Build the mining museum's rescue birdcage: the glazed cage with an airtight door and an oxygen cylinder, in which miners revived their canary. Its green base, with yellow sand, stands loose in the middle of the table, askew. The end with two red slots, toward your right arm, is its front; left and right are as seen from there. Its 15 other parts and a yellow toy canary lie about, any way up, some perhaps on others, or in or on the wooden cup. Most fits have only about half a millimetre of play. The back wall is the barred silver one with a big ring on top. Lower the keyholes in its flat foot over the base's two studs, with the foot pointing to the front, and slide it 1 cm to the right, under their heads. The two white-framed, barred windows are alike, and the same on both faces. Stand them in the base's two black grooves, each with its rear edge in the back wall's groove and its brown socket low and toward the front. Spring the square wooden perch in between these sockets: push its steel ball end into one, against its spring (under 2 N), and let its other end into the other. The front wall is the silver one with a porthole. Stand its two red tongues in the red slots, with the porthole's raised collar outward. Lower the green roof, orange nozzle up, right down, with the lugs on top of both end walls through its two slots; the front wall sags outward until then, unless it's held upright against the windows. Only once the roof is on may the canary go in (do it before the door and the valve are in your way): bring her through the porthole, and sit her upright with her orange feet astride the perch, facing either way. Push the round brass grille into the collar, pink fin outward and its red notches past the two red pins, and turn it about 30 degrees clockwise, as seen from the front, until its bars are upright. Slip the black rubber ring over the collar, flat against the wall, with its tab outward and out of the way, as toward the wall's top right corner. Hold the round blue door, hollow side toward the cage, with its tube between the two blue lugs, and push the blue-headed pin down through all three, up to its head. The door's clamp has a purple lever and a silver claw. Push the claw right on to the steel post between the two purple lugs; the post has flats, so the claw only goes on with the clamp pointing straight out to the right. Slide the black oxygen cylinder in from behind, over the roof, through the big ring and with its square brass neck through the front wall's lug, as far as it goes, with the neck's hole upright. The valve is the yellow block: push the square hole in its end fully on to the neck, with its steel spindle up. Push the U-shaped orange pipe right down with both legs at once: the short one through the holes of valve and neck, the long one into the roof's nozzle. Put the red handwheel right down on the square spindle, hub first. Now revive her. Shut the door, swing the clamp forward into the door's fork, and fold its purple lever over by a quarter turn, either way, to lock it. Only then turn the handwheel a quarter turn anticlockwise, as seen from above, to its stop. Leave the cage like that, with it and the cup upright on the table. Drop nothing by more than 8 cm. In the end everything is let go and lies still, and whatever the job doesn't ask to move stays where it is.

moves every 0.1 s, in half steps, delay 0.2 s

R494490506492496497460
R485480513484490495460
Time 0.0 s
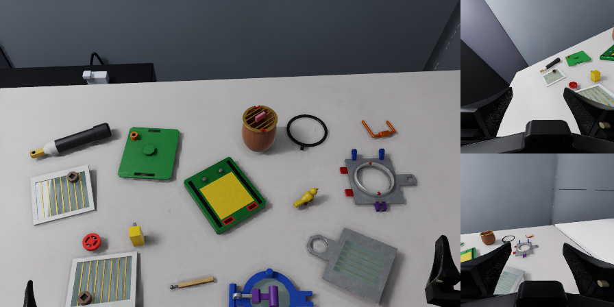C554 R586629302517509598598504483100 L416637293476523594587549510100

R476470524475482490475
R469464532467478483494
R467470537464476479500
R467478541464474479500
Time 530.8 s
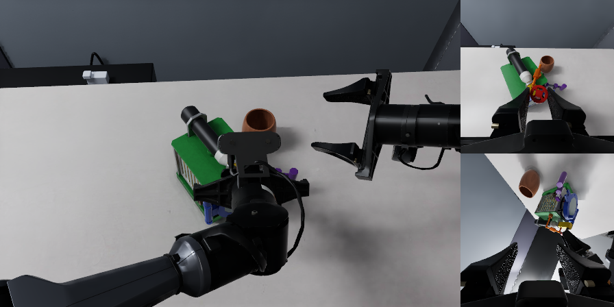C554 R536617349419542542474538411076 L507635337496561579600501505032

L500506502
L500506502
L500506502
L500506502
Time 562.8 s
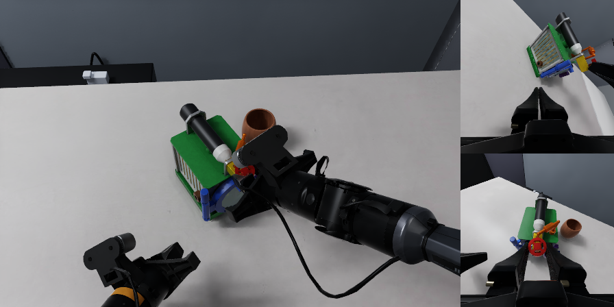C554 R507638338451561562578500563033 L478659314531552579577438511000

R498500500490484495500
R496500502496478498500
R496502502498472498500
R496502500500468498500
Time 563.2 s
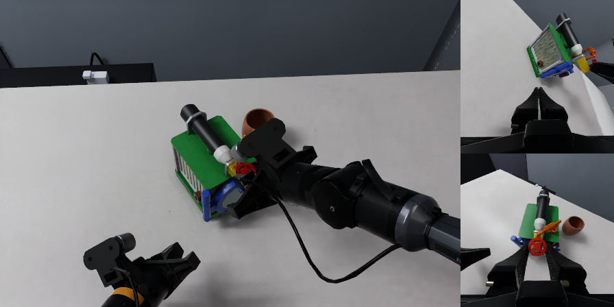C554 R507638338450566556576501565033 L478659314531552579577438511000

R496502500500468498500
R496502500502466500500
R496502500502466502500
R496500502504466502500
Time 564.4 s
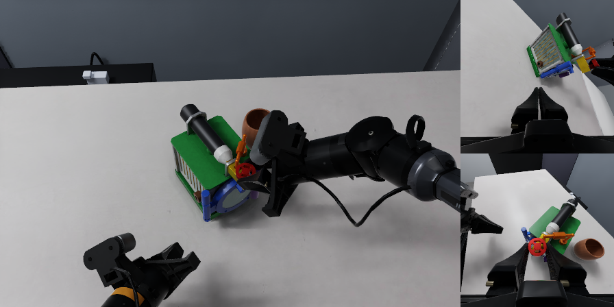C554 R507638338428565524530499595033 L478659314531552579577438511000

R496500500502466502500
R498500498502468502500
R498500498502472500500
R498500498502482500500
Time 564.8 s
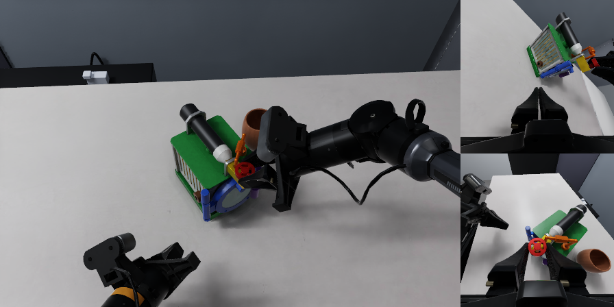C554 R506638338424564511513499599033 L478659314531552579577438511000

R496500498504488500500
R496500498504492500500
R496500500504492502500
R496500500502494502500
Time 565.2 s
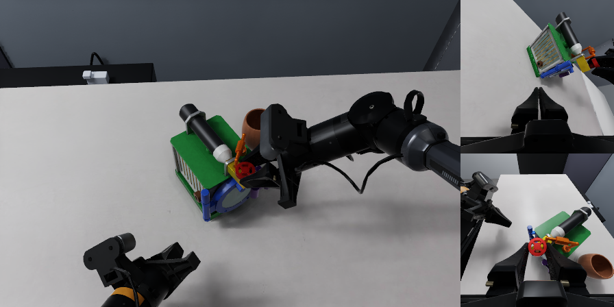C554 R506638338423564506507499600033 L478659314531552579577438511000

R496500500502494502500
hold
hold
hold
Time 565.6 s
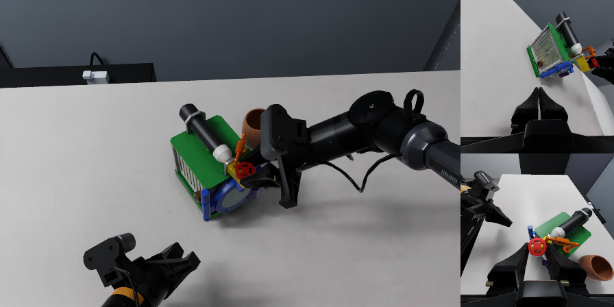C554 R506638338423564504504498600033 L478659314531552579577438511000

hold
hold
R498500500500500500506
R498500500500500500506
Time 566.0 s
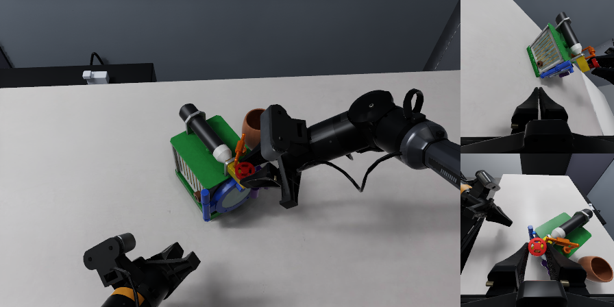C554 R506638338423563504503498600033 L478659314531552579577438511000

hold
hold
hold
hold
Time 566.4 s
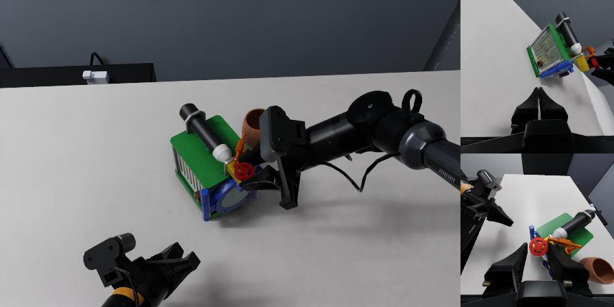C554 R506639338423563503502498600038 L478659314531552579577438511000

R510492501
R520484502
R544470499
R566456497
R581462494
R579476492
R571490492
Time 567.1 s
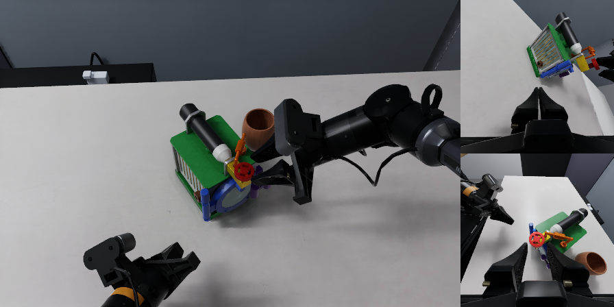C554 R512635338422563504503498600038 L478659314531552579577438511000

R561496489
R541498489
R535498491504500496500
R531498490
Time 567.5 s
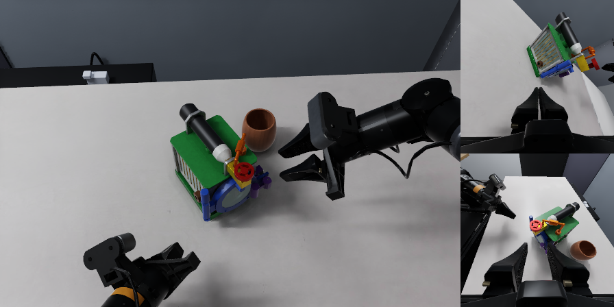C554 R523632338422562504504499600038 L478659314531552579577438511000

R531500490
R529500492504500496500
R527500492
R527498492504502496500
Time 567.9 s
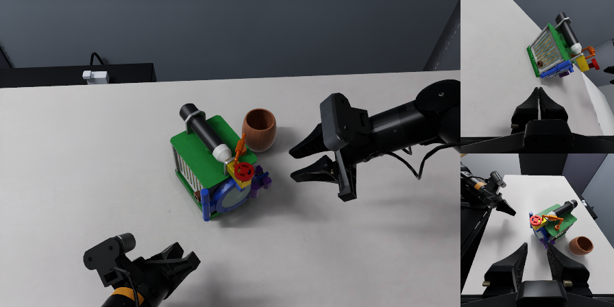C554 R527632338422563505505498600038 L478659314531552579577438511000

R527498492
R523500492
R517500493
R511500491
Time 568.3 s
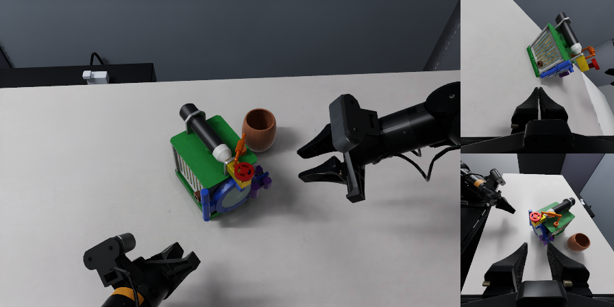C554 R529632338423563507506497600038 L478659314531552579577438511000

R509498491
R509498491
R509498493
R506500494
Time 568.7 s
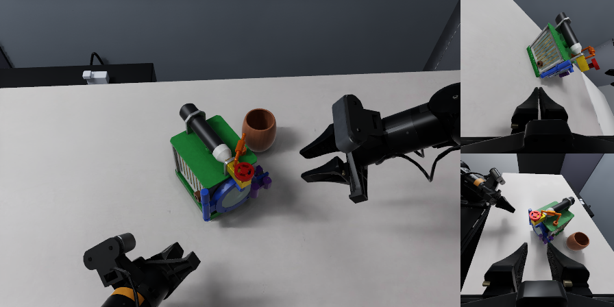C554 R531632338423563508507496600038 L478659314531552579577438511000

R502500494
R500500494
R500500496
hold
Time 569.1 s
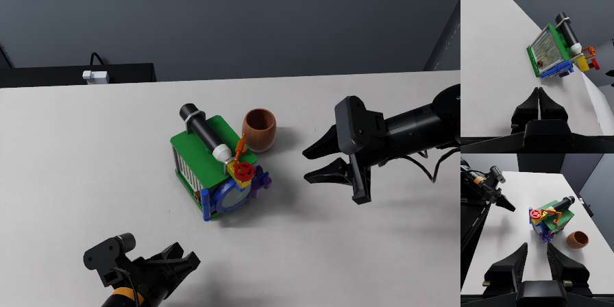C554 R532632337423564508506495600038 L478659314531552579577438511000

hold
L500500500500500500540
L500500500500500500540
L500500500500500500529
L500500500500500500509
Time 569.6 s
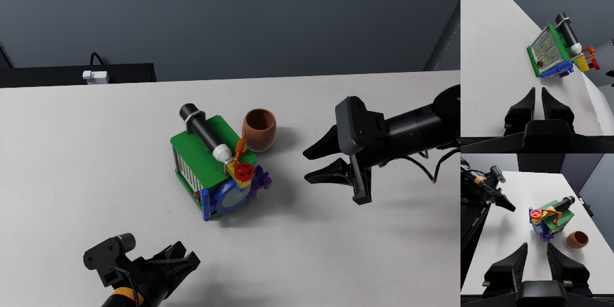C554 R532632337424564508506495600038 L478659314531552579577438511021

hold
hold
hold
hold
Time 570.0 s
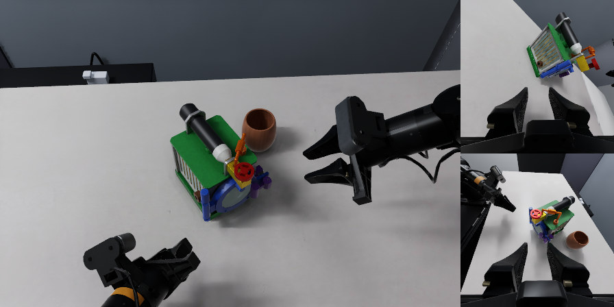C554 R532632337424564508506495600038 L478659314531552579577438511040

hold
hold
hold
hold
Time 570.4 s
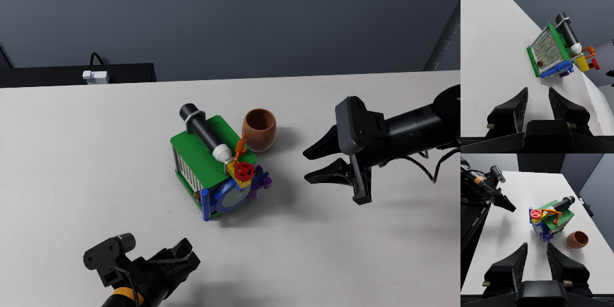C554 R532632337424564508506495600038 L478659314531552579577438511040

hold
hold
hold
hold
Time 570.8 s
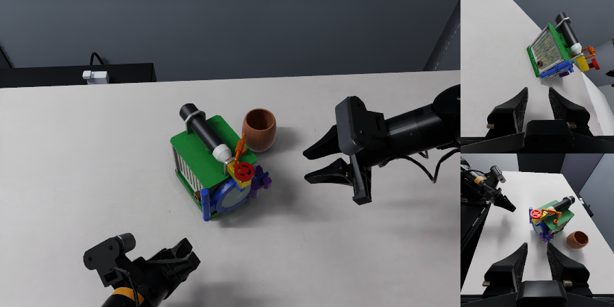C554 R532632337424564508506495600038 L478659314531552579577438511040

hold
hold
hold
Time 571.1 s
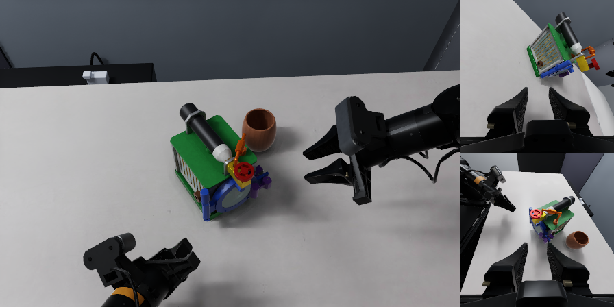C554 R532632337424564508506495600038 L478659314531552579577438511040

hold
hold
hold
hold
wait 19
done
